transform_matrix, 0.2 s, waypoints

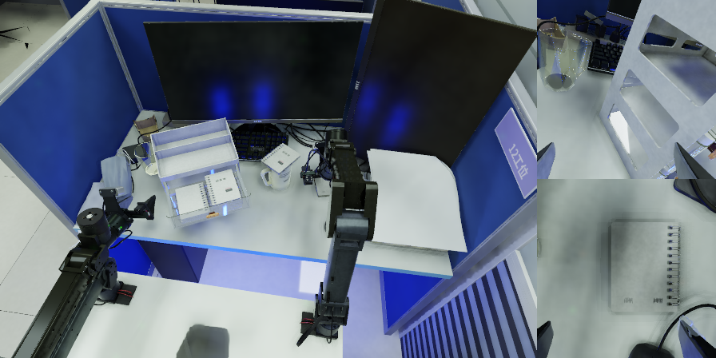R 429 -269 94, 39 9 -92, 25 -97 1, 88. L 240 274 128, 96 -17 -22, -9 -93 36, 89. Camera -257 -193 929, 62 10 -78, 15 -99 0
right matrix: 0.889 0.245 0.387 0.429 0.229 -0.969 0.087 -0.269 0.396 0.011 -0.918 0.094; gripper: 0.088
left matrix: 0.263 -0.087 0.961 0.240 0.323 -0.930 -0.173 0.274 0.909 0.356 -0.216 0.128; gripper: 0.089

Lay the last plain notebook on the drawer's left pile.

right matrix: 0.884 0.258 0.390 0.460 0.234 -0.966 0.109 -0.292 0.405 -0.005 -0.914 0.059; gripper: 0.089
left matrix: 0.264 -0.087 0.961 0.240 0.322 -0.931 -0.173 0.274 0.909 0.355 -0.218 0.128
